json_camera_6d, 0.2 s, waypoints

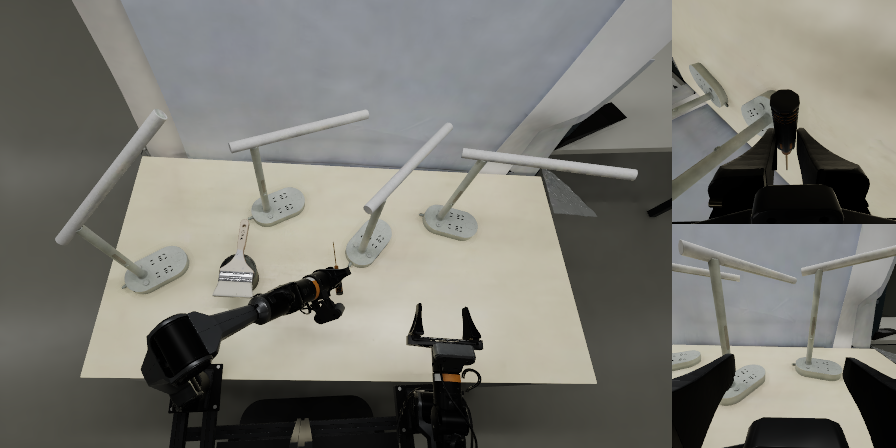R 242 199 830, 6 -90 43, 100 8 4, 99. L -1 144 996, 49 -7 87, -79 39 47, 19. Camera 1066, 8 -42 -90
{"right": {"position": [0.242, 0.199, 0.830], "rotation": [0.070, -0.430, -0.900, 0.996, 0.084, 0.037], "gripper": 0.099}, "left": {"position": [-0.001, 0.144, 0.996], "rotation": [0.375, 0.918, -0.133, -0.789, 0.391, 0.473], "gripper": 0.019}}

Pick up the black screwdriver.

{"right": {"position": [0.242, 0.199, 0.829], "rotation": [0.069, -0.430, -0.900, 0.996, 0.084, 0.037], "gripper": 0.099}, "left": {"position": [0.018, 0.167, 0.997], "rotation": [0.204, 0.975, -0.083, -0.889, 0.221, 0.402], "gripper": 0.000}}
